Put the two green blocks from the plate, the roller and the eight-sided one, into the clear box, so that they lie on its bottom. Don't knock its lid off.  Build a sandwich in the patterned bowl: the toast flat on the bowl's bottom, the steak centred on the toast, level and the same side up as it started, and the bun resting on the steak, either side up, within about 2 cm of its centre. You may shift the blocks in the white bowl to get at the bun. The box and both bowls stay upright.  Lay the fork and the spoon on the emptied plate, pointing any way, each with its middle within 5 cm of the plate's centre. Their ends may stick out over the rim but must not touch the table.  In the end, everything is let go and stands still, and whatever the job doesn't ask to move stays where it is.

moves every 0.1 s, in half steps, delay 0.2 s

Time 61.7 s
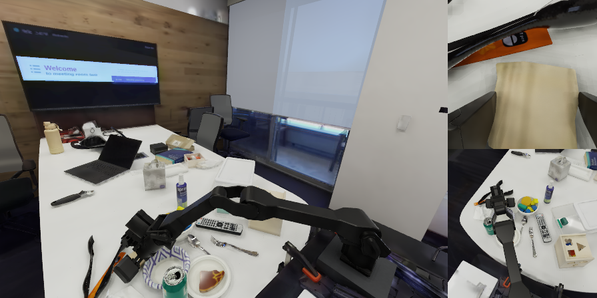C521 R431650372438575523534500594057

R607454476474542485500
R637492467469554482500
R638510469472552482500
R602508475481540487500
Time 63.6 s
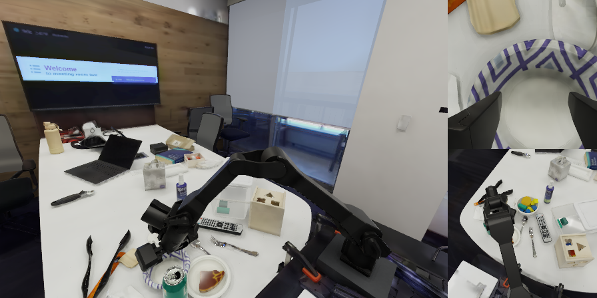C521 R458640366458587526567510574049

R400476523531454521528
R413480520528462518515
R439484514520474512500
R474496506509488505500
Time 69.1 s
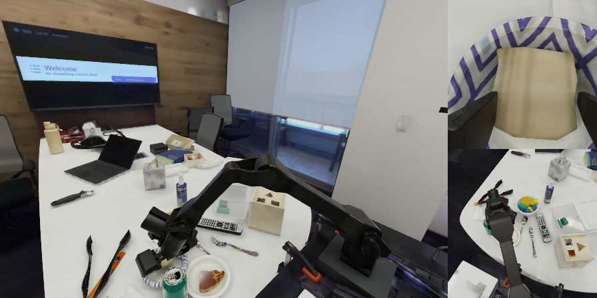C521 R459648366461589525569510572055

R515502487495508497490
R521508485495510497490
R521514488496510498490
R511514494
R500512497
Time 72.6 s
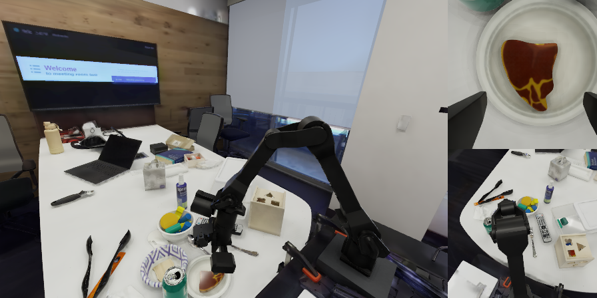C521 R502639357481598495485502599071

R489562496
R490546498
R493528498
R496520498
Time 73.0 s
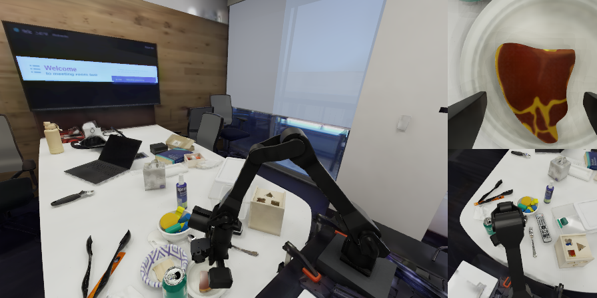C521 R500651356482598495483502599071

R497512500500498500476
R500506500500498500476
R500500500500500500488
R500500500500500500492
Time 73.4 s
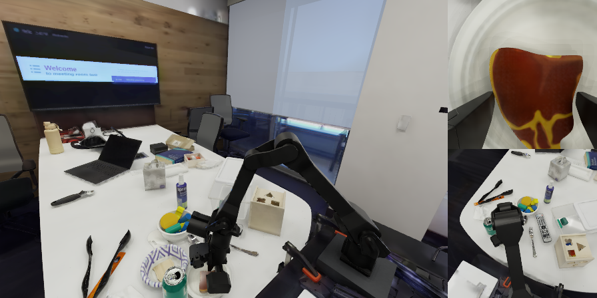C521 R499654356481598495483502598056

R500500500500500500492
R500500500500500500492
R501482502
R503464503
R498432504500508500490
R497410505500516500490
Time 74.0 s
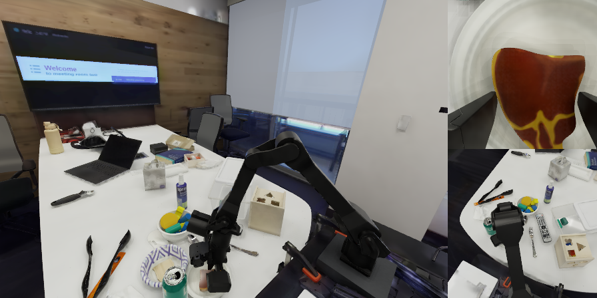C521 R500650357481598495483502599056

R452400514501530502490
R413404520501538502490
R379438523500544503490
R368474526498546501490
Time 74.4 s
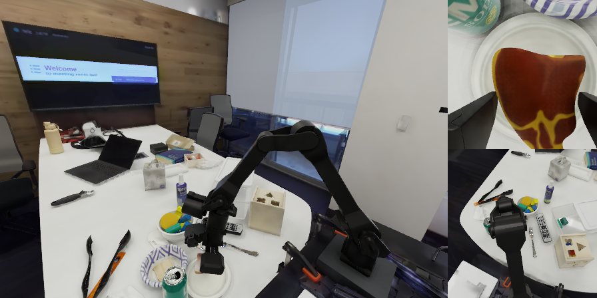C521 R490632359481598499501501600055

R374518524498544501490
R383540522500540503490
R426550512501526502490
R465546505500514500490
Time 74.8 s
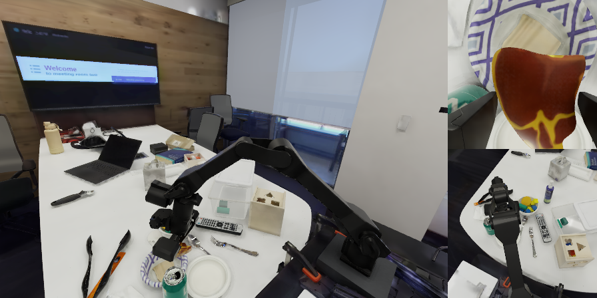C521 R466634364480598504531502595055

R490526503
R497508503
hold
hold
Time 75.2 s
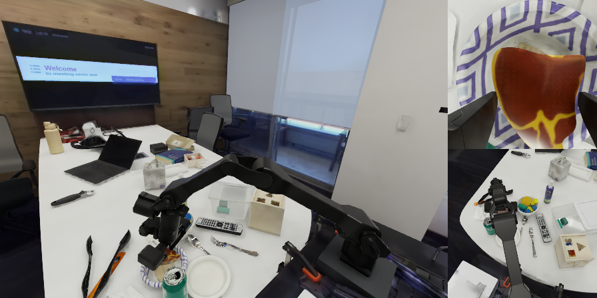C521 R462640365481598505537502593055

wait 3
R497518500500498500490
R495536497500494500490
R497546500
R500548500
R498536501
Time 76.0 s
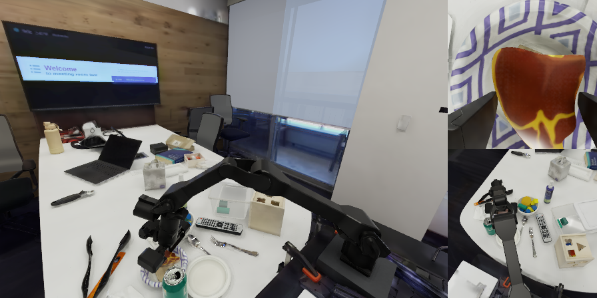C521 R461645364481598505534502594055

R498524501
R499512498500500500514
R499506498500500500511
R500502500500500500507
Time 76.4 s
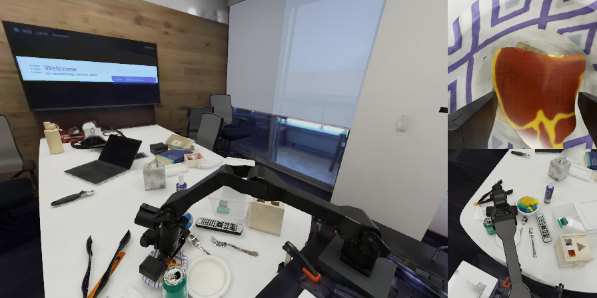C521 R461651364481598505534502594058

hold
hold
hold
hold
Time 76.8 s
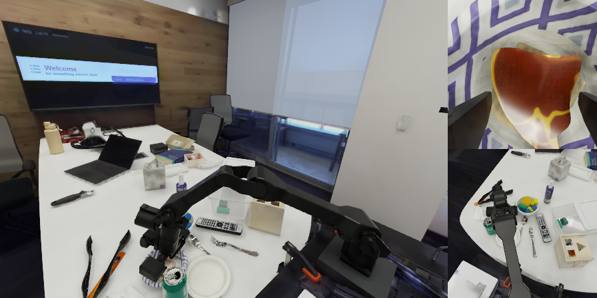C521 R461651365481598505534502594064

R500482500
R498462501
R521442516497512497500
R542430532495522494500
R580454556491530486500
